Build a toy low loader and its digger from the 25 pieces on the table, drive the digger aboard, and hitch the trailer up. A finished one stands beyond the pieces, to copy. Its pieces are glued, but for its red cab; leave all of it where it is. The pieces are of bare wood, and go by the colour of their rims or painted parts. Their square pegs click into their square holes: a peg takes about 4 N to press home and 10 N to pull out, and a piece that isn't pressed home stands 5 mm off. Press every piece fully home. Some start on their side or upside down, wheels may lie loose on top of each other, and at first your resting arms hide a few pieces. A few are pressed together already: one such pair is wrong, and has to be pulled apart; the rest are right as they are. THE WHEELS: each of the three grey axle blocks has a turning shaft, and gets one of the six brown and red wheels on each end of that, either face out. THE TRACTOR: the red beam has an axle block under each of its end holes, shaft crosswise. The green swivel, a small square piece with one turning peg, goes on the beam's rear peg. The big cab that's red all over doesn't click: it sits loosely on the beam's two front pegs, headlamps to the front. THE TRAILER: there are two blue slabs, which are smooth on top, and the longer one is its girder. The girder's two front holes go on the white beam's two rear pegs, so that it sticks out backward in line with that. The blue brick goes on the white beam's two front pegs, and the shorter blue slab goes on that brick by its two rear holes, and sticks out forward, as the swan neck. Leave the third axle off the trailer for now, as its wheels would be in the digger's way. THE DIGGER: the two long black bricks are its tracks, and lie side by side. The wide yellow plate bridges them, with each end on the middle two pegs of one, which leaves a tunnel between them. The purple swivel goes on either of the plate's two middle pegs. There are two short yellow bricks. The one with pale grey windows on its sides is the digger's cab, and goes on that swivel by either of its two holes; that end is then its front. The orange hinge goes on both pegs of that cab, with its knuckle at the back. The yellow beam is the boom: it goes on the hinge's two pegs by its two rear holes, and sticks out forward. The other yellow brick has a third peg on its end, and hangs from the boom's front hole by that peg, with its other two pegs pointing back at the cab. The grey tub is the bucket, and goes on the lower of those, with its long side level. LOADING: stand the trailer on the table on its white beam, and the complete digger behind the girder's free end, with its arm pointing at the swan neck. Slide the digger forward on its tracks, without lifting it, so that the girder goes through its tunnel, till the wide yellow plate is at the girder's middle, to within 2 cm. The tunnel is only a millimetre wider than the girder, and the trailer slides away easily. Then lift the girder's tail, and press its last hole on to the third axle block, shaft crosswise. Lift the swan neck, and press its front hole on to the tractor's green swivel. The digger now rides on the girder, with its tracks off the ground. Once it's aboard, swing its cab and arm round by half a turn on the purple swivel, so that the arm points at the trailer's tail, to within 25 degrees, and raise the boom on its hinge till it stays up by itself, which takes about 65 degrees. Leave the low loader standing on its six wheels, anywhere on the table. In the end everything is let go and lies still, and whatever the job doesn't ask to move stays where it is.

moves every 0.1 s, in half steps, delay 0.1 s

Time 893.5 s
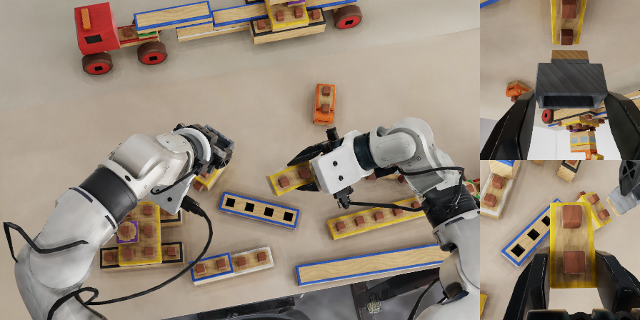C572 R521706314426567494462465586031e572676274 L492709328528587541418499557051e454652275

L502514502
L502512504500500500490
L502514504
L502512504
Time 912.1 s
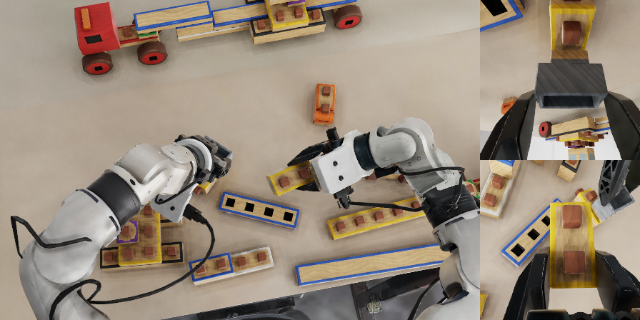C572 R521706314426567495462465586031e572676274 L491716326525588540417498556051e453655276

L509484511506500497490
L509484511506500497490
L509484511507500495490
L509484511507500495490
L509484511507500495490
L509484511506500497490
L509484511506500497490
L503494506506498497490
L502502502504498496490
L502502500504500496490
L502502498
L500504498
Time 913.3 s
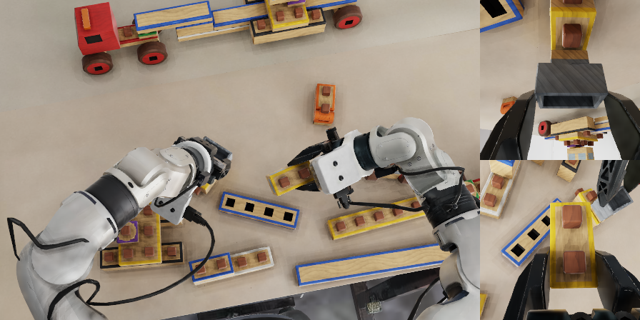C572 R521706314426567495462465586031e572676274 L491717326526587542416498555051e453656276

L500506498500500500490
L500508498
L498510496498500502490
L499514494
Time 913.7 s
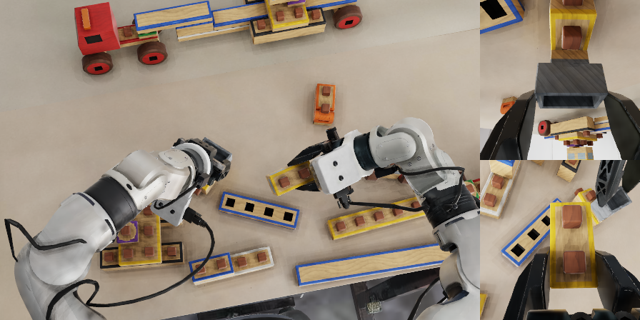C572 R521706314426567495462465586031e572676274 L491717326526587542416499555051e452656276

L499516492496502502490
L499520490
L497520492
L497518492
L497518492
L497518492
L499518492
L497518492
L497516492
L497518492
L497518492
L497518492
L497518492
L497518492
L497518492
L498496496
L500474500500500500490
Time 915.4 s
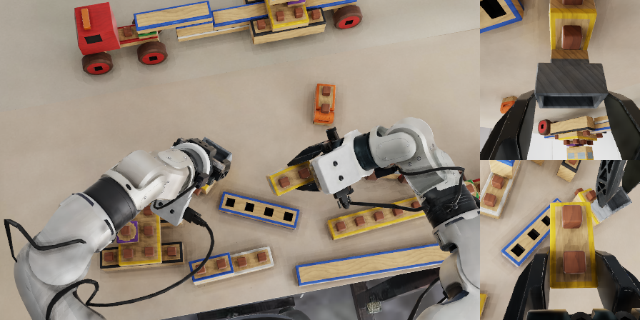C572 R521706314426567495462465586031e572676274 L491717326527587542416499555051e452656275

L500460498
L504446504
L509452511507500495490
L511466513507500493490
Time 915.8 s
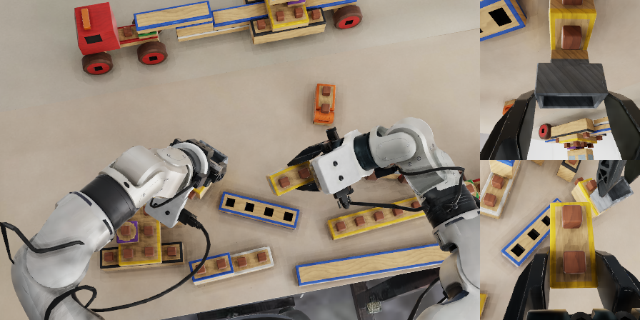C572 R521706314426567495462465586031e572676274 L489714324524589538417498556051e452653275

L511476513507498493490
L510476515509498493490
L510476515509498495490
L510476515509500495490
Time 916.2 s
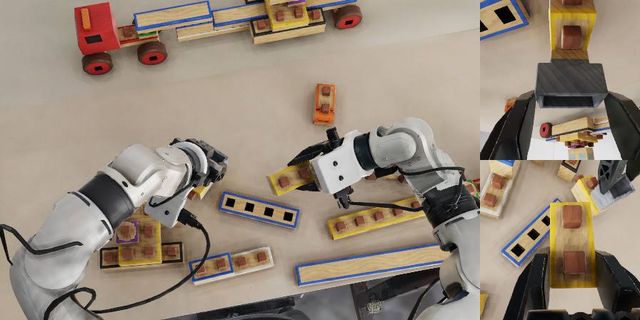C572 R521706314426567495462465586031e572676274 L489713324524589538417499555051e452653275

L510478515509500495490
L510478515509500495490
L510476517509500495490
L510476517509498495490
L508476517509498495490
L510476515509500495490
L510476515509500495490
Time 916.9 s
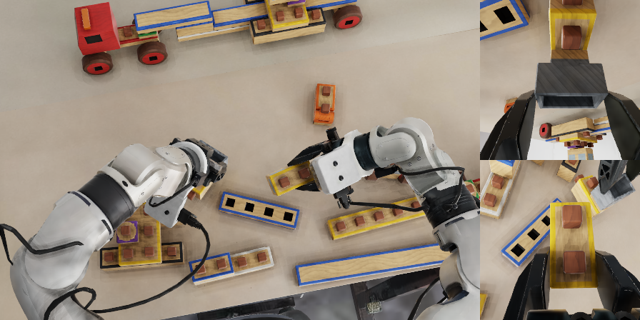C572 R521706314426567495462465586031e573676273 L489714324524590538417499555051e452653275

L510476517509500495490
R522500500496514504490 L517468526510486483490
R546498499491528509490 L522462537511474473490
R559494497486538513490 L527454543510466465490
R557488498486538517490 L523452545510464463490
R557486498486538517490 L517448548510462463490
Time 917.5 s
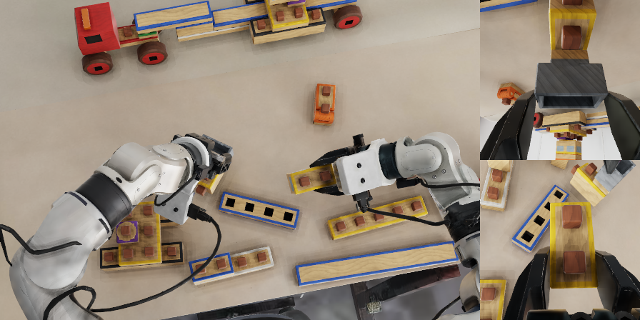C572 R532707313423564505482470594031e579674267 L492711327530586542410511542051e451654275

R556488500488538517490 L515446548510460465490
R558488501488538517490 L509442549508460465490
R558488501488538517490 L501442548508458465490
R562486503488538515490 L490444549506458466490
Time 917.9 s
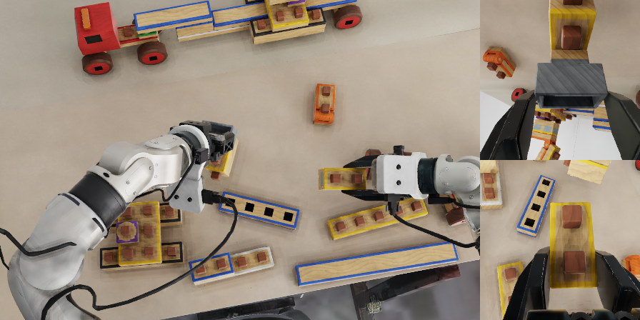C572 R543706313421558519507479597031e583671260 L492707333533580550406526521051e450656275

R562486501488538515490 L487444547506458466490
R564488501488540515490 L478444548504458466490
R566490501488540515490 L473446547504456466490
R566490503488540515490 L465448546504456468490
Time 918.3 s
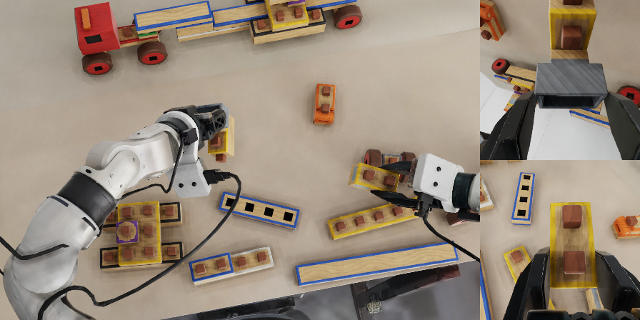C572 R555705312422554532531489594031e586667254 L488702338533576556409541498051e448657274

R568490504488542515490 L459450544504458468490
R572492502486542513490 L453450543504458466490
R574492502486542513490 L449452543504458466490
R550496502491528507490 L447456540502458466490
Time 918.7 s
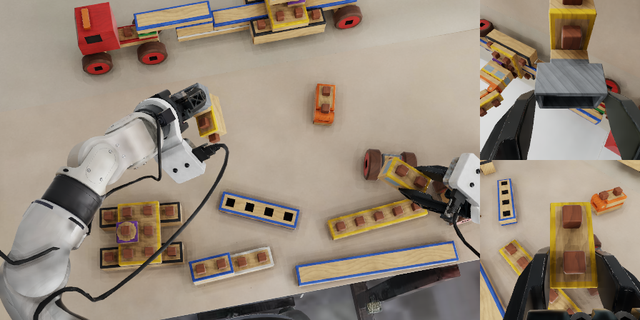C572 R566704312427551546553500585031e586664251 L480699343531573561419554476051e447658273

R528500499496514504490 L448460536502460466490
R514502500 L450466531500462464490
R512504497 L453470527498462464490
R510506497 L465478520492466461490
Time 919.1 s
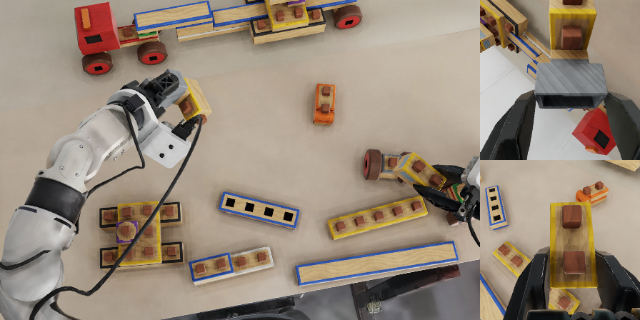C572 R569703313429550549558502582031e586663250 L472699346530571564437565458051e445660272

R508506497 L474484515490470461490
R508506497 L491492509486474460490
R508506497 L504496504486480462490
R508506497 L507490505491486471490
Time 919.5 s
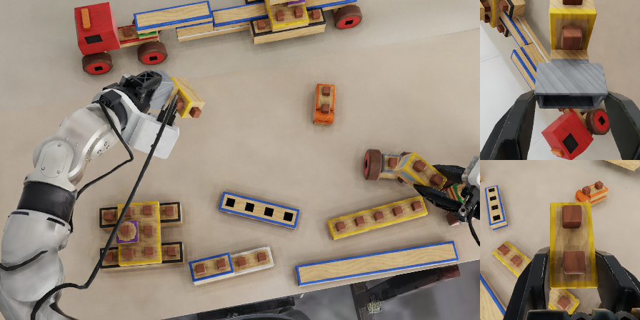C572 R569703313429550549558502582031e586663250 L470702346536571560458570442051e444663272

R508506497 L506484505497490477490
R506504499 L509482505498492482490
R504502498 L512486503498494484490
L511486505496494483490
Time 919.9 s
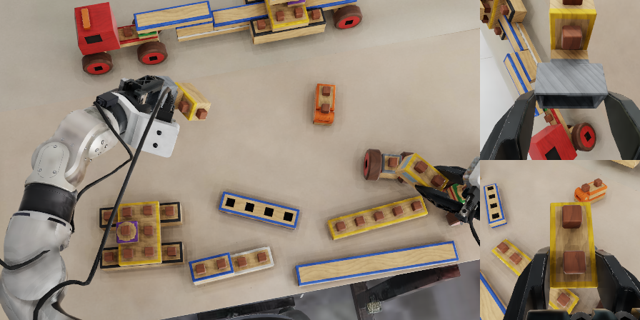C572 R569704312429551550558502581031e586663250 L471704344541571557467570437051e445665272

L509486505496492483490
L509484505498492484490
L503482506501494488490
L501478508503496492490
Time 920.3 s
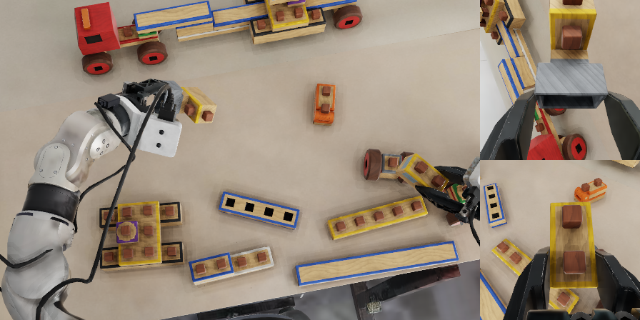C572 R569704312429551550559502581031e587663250 L473706344545571555472569433051e445666273

L499476510505496494490
L497476512504494496490
L499476512504494496490
L499476510504494496490
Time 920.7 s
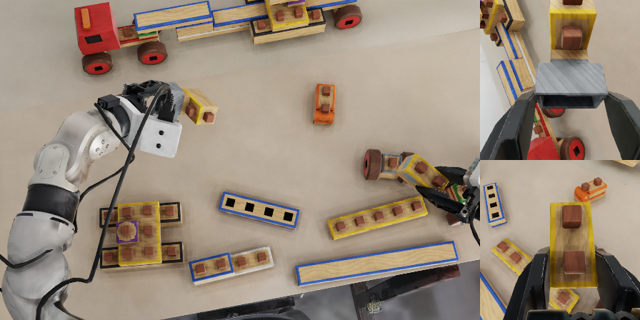C572 R569704312430551550559502581031e587663250 L473706343545571554473569433051e445666272

L501476510507496495490
L501476510507496495490
L499474512506496497490
L499474512506496497490
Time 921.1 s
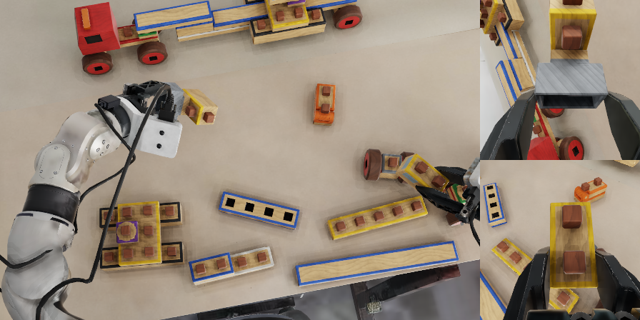C572 R569704312430551550559502581031e587663250 L473706343545571554473569433051e445667272

L499474512506496497490
L499476512506496497490
L499474512506496497490
L514486502496496483490
L529498493485494470490
L544502487478494461490
L550498486478496459490
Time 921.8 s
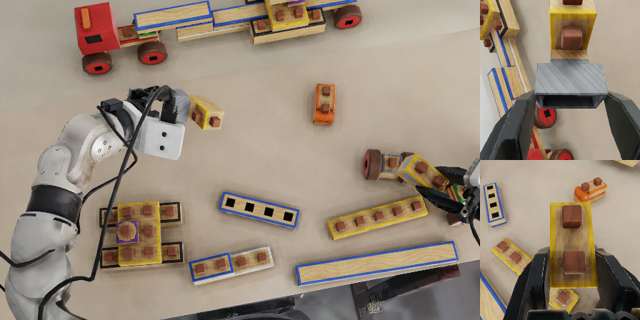C572 R570704312430551550559502581031e587663250 L478710340553570548481565426051e445669273

L554494484478496459490
L554494484476496459490
L558490484476496459490
L560488483476498459490
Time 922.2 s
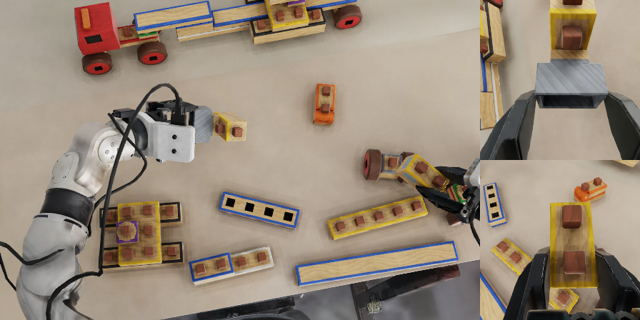C572 R570704312430551550559502581031e587663250 L488713335568563536494554416051e447674273

L558484484476496459490
L562484485476496459490
L566484485474494461490
L568484484472494461490
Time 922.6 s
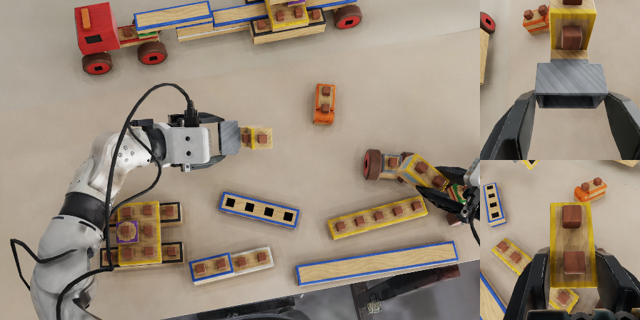C572 R570704312430551550559502581031e587663250 L499715330581552527506540408051e450679274

L572488484470492464490
L574492486470488466490
L574504488468484476490
L572514490467482486490
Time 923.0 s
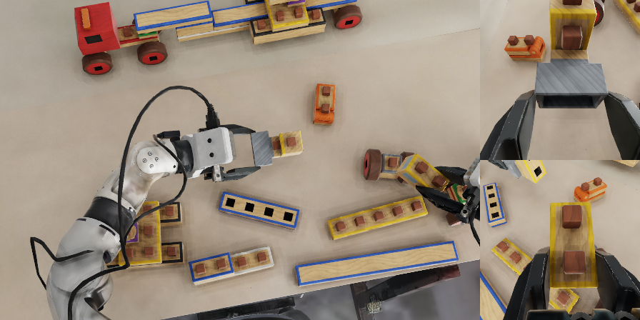C572 R570704312430551550559502581031e587663250 L512717326588541523516519403051e453683274

L553510494475484493490
L537518492478486501490
L527524489481486506490
L523518491487492507490
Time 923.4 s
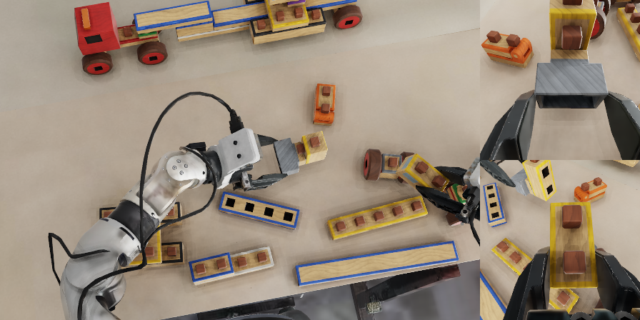C572 R570704312430551550559502581031e587663250 L521722324586544525525505403051e456685275

L519514490489494507490
L517514492491494507490
L515512492491494507490
L513508493493494505490
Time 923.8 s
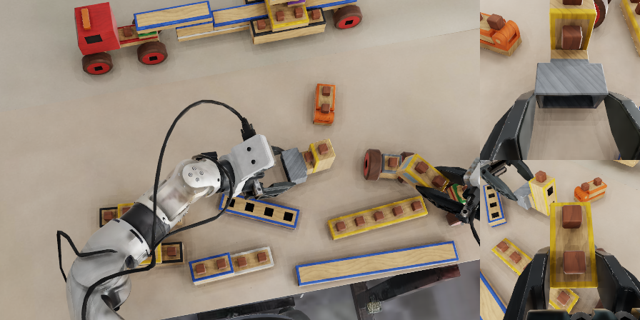C572 R570704312430551550559502581031e587663250 L523726322584549525529500404051e458686275

L510504497496496504490
L510502497496498504490
L508502497
L506506499496496504490
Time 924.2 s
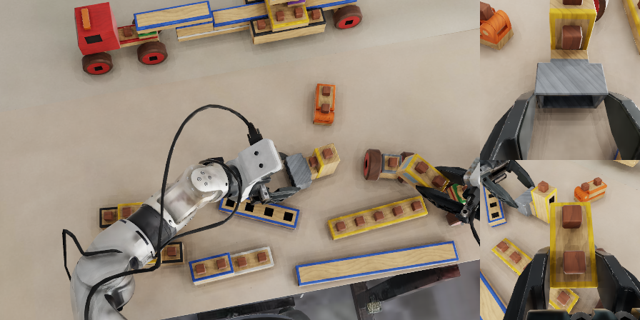C572 R570704312430551550559502581031e587663250 L525728320582552525530498405051e459686275

L504500502
L504500502
L502502502
hold
